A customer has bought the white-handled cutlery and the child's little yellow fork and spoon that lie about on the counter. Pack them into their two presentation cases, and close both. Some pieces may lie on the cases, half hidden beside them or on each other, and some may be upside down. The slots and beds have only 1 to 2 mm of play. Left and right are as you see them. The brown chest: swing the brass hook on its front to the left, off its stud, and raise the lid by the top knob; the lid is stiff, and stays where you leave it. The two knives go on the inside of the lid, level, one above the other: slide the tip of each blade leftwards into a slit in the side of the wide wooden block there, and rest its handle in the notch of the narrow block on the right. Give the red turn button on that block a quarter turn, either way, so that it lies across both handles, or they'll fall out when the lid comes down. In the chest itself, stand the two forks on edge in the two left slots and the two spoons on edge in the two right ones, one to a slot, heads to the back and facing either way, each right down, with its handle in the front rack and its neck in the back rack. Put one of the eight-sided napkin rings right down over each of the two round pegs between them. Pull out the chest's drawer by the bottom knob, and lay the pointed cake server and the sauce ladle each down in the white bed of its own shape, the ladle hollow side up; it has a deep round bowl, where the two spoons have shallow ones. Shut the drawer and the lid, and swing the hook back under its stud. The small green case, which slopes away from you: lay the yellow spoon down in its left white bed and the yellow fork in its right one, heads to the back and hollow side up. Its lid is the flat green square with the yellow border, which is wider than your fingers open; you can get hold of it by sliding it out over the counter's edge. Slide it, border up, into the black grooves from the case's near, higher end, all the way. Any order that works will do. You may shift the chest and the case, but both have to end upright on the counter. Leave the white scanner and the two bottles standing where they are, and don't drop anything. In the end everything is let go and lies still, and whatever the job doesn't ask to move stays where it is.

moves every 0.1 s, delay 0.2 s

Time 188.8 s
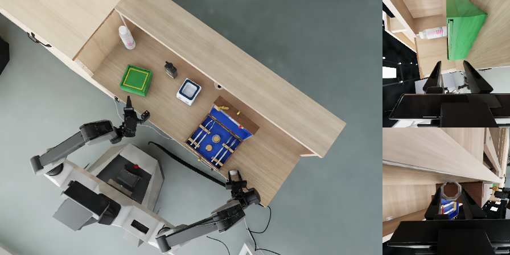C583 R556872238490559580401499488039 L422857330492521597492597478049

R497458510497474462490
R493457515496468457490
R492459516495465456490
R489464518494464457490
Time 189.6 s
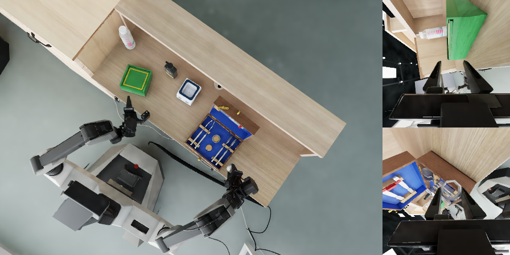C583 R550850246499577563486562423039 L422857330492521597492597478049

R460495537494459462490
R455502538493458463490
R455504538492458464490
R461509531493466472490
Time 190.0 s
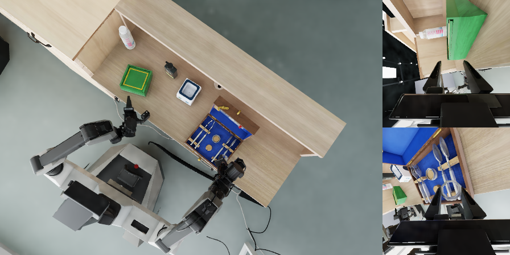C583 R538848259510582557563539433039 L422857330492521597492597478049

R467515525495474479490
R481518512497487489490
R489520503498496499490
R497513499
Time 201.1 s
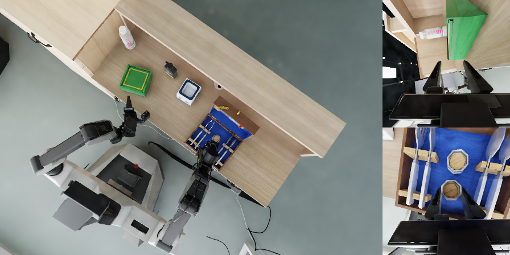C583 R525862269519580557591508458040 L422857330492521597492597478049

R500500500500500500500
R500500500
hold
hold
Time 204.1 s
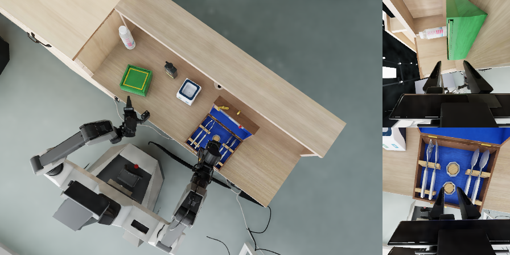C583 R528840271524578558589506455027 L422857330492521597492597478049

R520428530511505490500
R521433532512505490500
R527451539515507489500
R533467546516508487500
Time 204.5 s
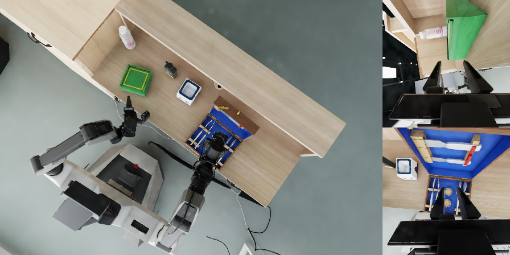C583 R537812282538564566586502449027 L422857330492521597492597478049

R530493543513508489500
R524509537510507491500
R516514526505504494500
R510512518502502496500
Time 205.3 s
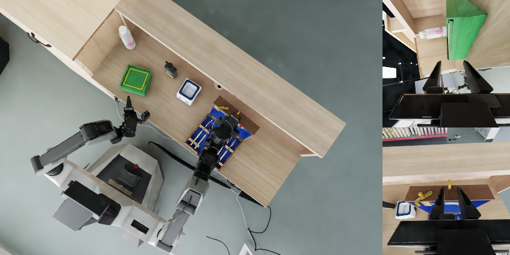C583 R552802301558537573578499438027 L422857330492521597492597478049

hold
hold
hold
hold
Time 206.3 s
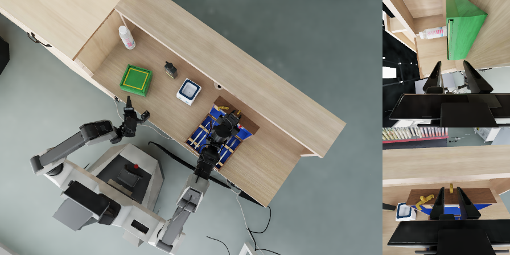C583 R553802305558535573578499438027 L422857330492521597492597478049

R509510507
R505507503499500501474
R503504500499500501474
R502501499500500501488
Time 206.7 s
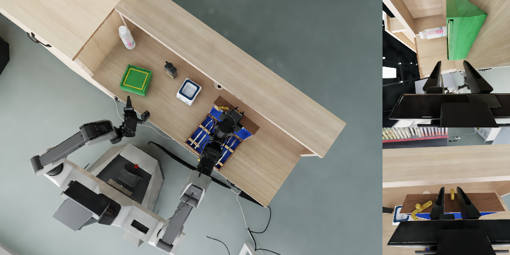C583 R556805308558536573578499438013 L422857330492521597492597478049

R502501499500500500494
R501501499500500500494
R501501499500500500494
R493497494499500501494
R486494487
R480496477496500503494
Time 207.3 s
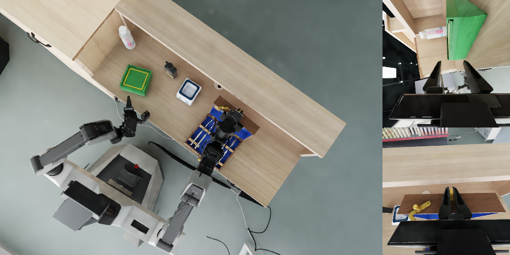C583 R556805307558536573579500438007 L422857330492521597492597478049

R474498471494500504494
R472499468494500505494
R472501468494500505494
R472504468494500505494
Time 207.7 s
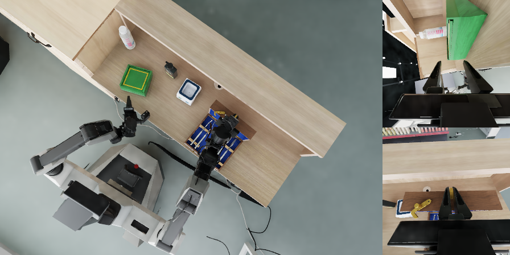C583 R549804299556541572579500438007 L422857330492521597492597478049

R473506468494500505494
R472509468495500504494
R472511469496500503494
R473514469495500504494
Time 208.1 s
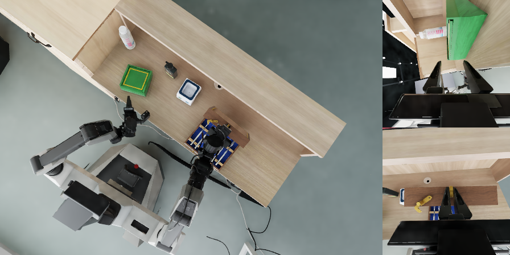C583 R540805288555547569578500438007 L422857330492521597492597478049

R474517470493500504494
R475520471493499504494
R475523471494499504494
R476526471493500504494
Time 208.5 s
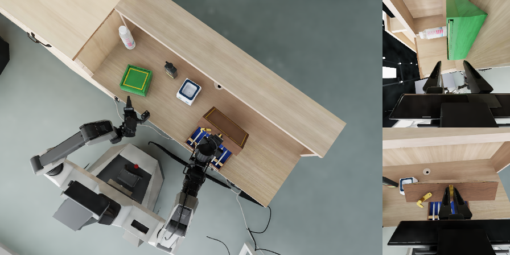C583 R532810277553552567578500438007 L422857330492521597492597478049

R476527472493500505494
R477529474494499505494
R478531474494499505494
R480536476493499505494
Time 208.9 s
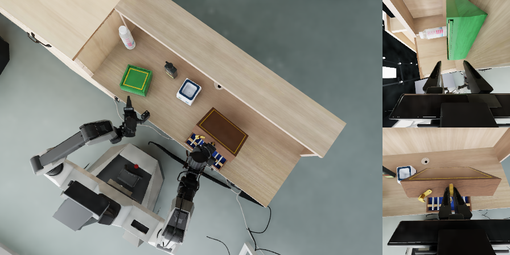C583 R525818268551557565578500438007 L422857330492521597492597478049

R481540477492500506494
R482542478491500506494
R482546478490499507494
R484546481490499506494
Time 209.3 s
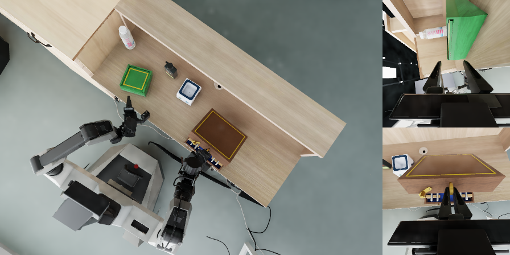C583 R520827262549561562578501437007 L422857330492521597492597478049

R487545484491499505494
R490541488492499505494
R492538491493499504494
R494531493495500503494
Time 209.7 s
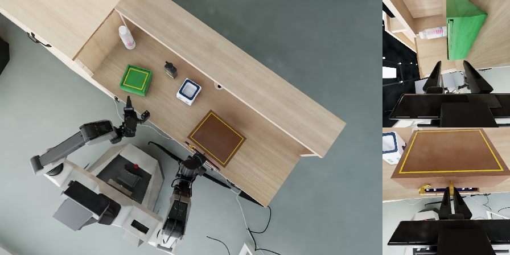C583 R516841256545569557578500438007 L422857330492521597492597478049

R496526495496500502494
R497522496497500502494
R498521497
R498519497
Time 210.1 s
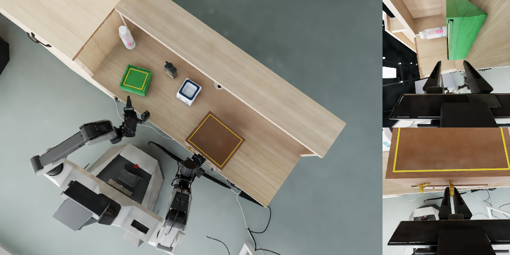C583 R514849254543572554578500438007 L422857330492521597492597478049

R498517498498499501494
R499511499
R499506500
R499504500498500501518
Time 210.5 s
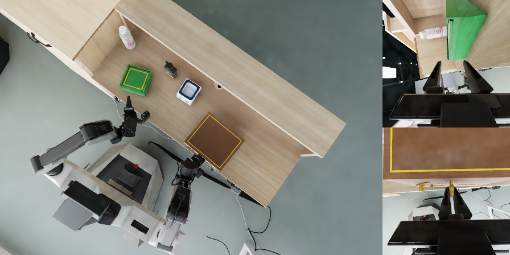C583 R513854254542573554578500438007 L422857330492521597492597478049

R499504500499500500518
R500502500500500500513
hold
hold
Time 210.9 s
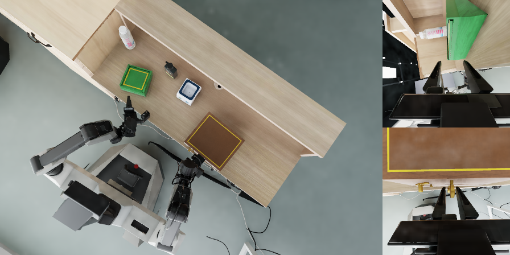C583 R513855254542573553579500438023 L422857330492521597492597478049

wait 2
R497493495
R493486491
R480483483505500505500
R469481478512500509500
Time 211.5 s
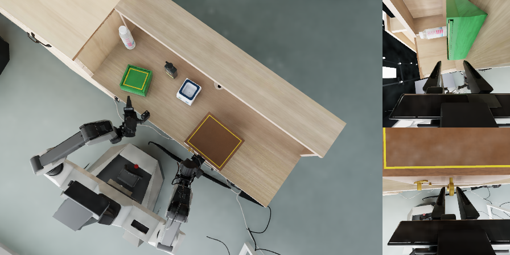C583 R512855251542575551579499438024 L422857330492521597492597478049

R468491496515499513500
R472499518517499515500
R483502531514500511493
R491507528507499508493
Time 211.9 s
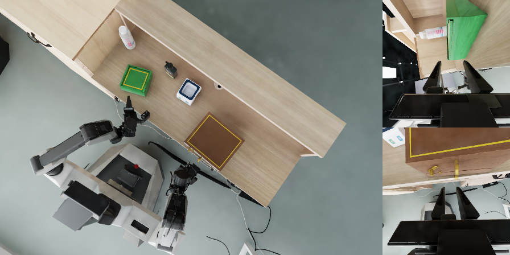C583 R501848251530568567575527440024 L422857330492521597492597478049

R496504522504499505500
R499502515503500502500
R499502507
R498501503
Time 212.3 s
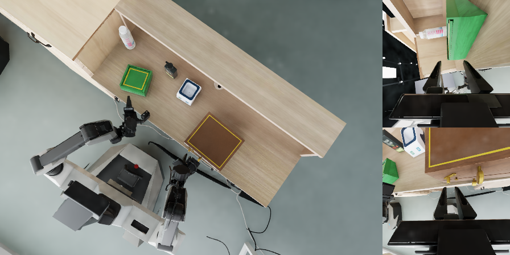C583 R499850259524565572573536442017 L422857330492521597492597478049

R499500502
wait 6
R500504505
R502508509500501500500
R503513511500502499500
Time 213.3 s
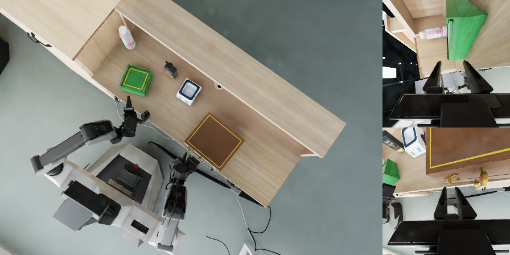C583 R499851260524565572573537443017 L422857330492521597492597478049

R503515510
R502513507
R502510505
R505507501
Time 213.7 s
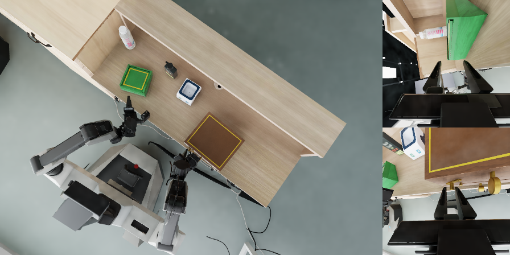C583 R499855264525564572573537442017 L422857330492521597492597478049

R507507496
R508508493
R509509492
R509507492
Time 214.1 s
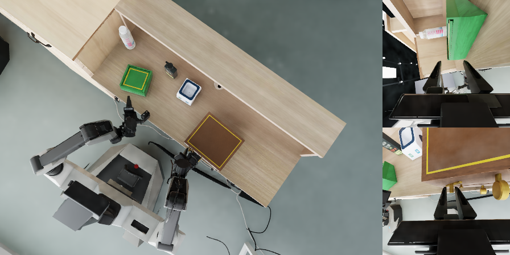C583 R501857265525563573573537443017 L422857330492521597492597478049

R510506490
R512505489
R512504489
R509502493
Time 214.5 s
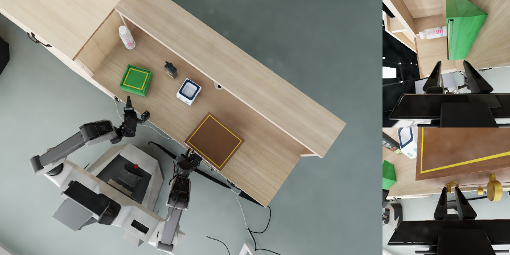C583 R503858263524563574573538444017 L422857330492521597492597478049

R506502495
R505501496500502499509
R505501496500502499509
R503502497499501500505
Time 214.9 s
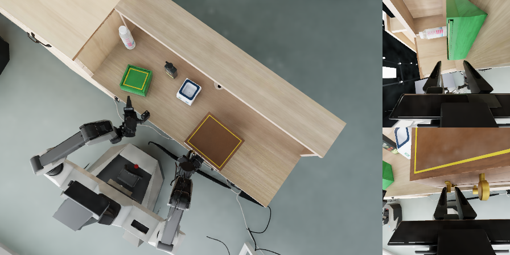C583 R504858262524563573573538443021 L422857330492521597492597478049

R502502498
R501501498
R501501498
R496494496
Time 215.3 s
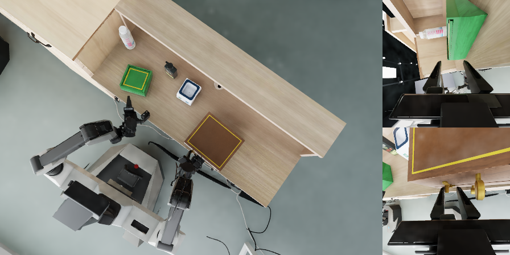C583 R505859262525564573573538443026 L422857330492521597492597478049

R491488493
R488489491
R489487495
R491485495501498500530
R493483493501498500530
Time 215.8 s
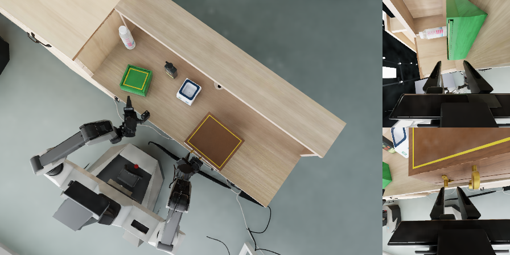C583 R503857258526565571572536441026 L422857330492521597492597478049

R496484493501499500517
R496485495
R497490498
R497494501
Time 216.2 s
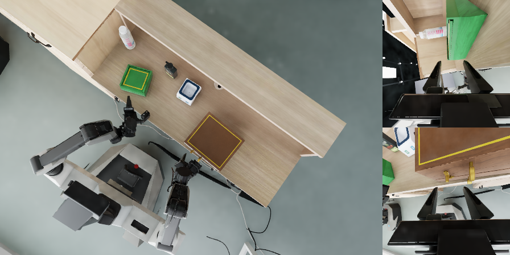C583 R501853255525566571572536441056 L422857330492521597492597478049

R498497502
R498497502
R498497502
R498497502
R498498502
hold
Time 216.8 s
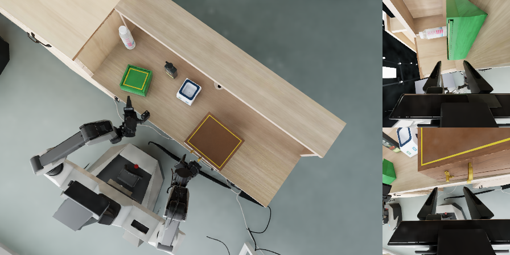C583 R501851254525566571572536441056 L422857330492521597492597478049

hold
hold
hold
hold
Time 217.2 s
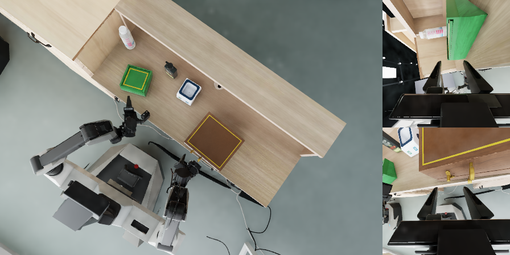C583 R501851255525566571573536441056 L422857330492521597492597478049

hold
hold
hold
hold
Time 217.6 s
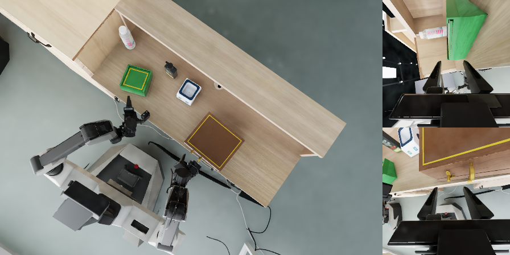C583 R501851255525566571573536441056 L422857330492521597492597478049

hold
hold
hold
hold
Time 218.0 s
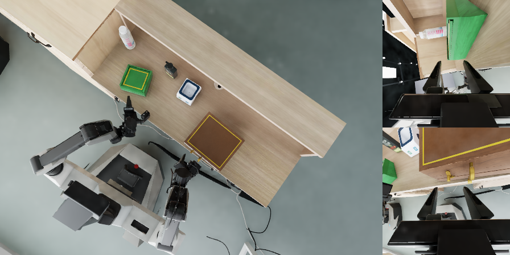C583 R501851255525565571573536441056 L422857330492521597492597478049

hold
hold
hold
hold
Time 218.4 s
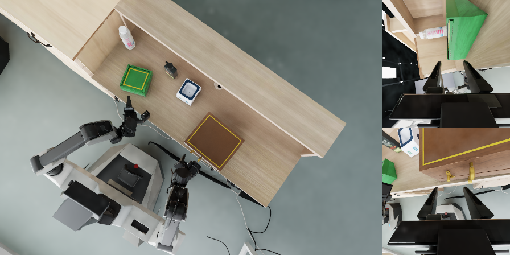C583 R501851255525565571573536441056 L422857330492521597492597478049

done
